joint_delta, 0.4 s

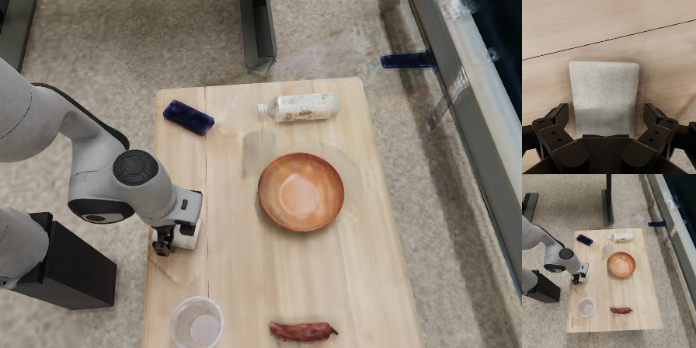R joints 4 12 -1 -160 1 172 -30, 369 11 19, 0 0 -100, -23 -97 0, 85. Camera 558 -309 931, 3 45 -89, 100 -8 -1

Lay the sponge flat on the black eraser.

R497516505507505508500500
